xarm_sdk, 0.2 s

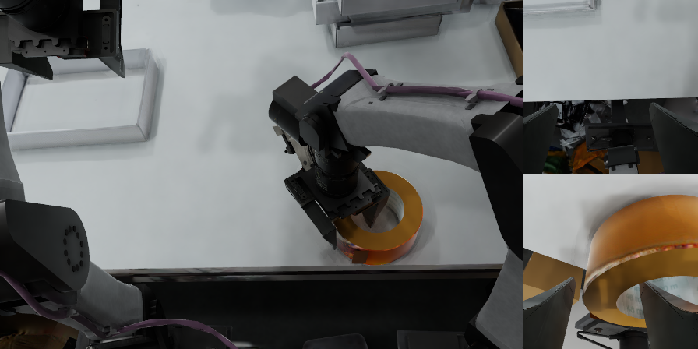R 179 -49 43, -2 -1 -100, 54 -84 0, 62. L 270 275 305, 45 1 -89, 1 -100 0, 87. Camera -128 6 721, 51 10 -86, 5 -100 -9
right.set_servo_cartesian([179.3, -49.0, 43.1, 179.9, 1.4, 32.7])
right.set_gripper_position(608)
left.set_servo_cartesian([270.4, 274.7, 304.7, 179.9, -26.5, 0.8])
left.set_gripper_position(850)

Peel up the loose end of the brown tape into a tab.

right.set_servo_cartesian([178.2, -52.0, 49.1, 179.7, 1.0, 34.3])
right.set_gripper_position(607)
left.set_servo_cartesian([270.5, 274.7, 304.8, 179.9, -26.6, 0.8])
